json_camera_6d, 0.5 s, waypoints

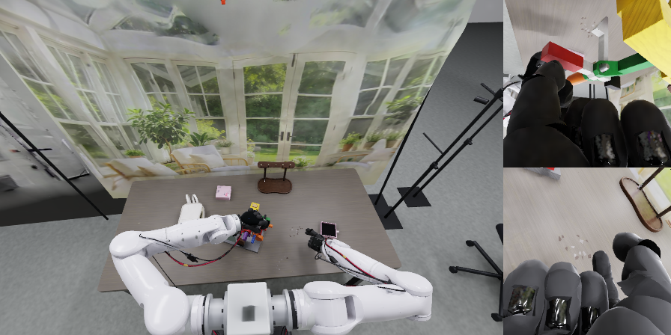R 301 344 1219, -52 -63 58, -5 -65 -76, 17, tips -14 -138 204, -3 -155 195, -10 -118 108, 4 -116 106, 15 -113 97. L 55 291 1041, 51 76 42, 64 -65 40, 0, tips 2 152 191, 2 143 171, -8 128 111, 4 125 96, 20 119 86. Camera 1268, -1 -65 -76
{"right": {"position": [0.301, 0.344, 1.219], "rotation": [-0.854, 0.422, -0.305, -0.053, -0.653, -0.755], "gripper": 0.017, "thumb": [-0.014, -0.138, 0.204], "index": [-0.003, -0.155, 0.195], "middle": [-0.010, -0.118, 0.108], "ring": [0.004, -0.116, 0.106], "little": [0.015, -0.113, 0.097]}, "left": {"position": [0.055, 0.291, 1.041], "rotation": [-0.574, -0.066, 0.816, 0.644, -0.652, 0.400], "gripper": 0.000, "thumb": [0.002, 0.152, 0.191], "index": [0.002, 0.143, 0.171], "middle": [-0.008, 0.128, 0.111], "ring": [0.004, 0.125, 0.096], "little": [0.020, 0.119, 0.086]}}

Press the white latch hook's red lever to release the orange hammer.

{"right": {"position": [0.301, 0.344, 1.219], "rotation": [-0.854, 0.422, -0.303, -0.055, -0.653, -0.755], "gripper": 0.019, "thumb": [-0.013, -0.138, 0.203], "index": [-0.003, -0.155, 0.195], "middle": [-0.010, -0.118, 0.108], "ring": [0.004, -0.116, 0.107], "little": [0.015, -0.113, 0.096]}, "left": {"position": [0.041, 0.257, 1.016], "rotation": [-0.575, -0.069, 0.815, 0.642, -0.656, 0.397], "gripper": 0.000, "thumb": [0.002, 0.152, 0.191], "index": [0.002, 0.143, 0.171], "middle": [-0.008, 0.128, 0.111], "ring": [0.004, 0.125, 0.096], "little": [0.020, 0.119, 0.086]}}
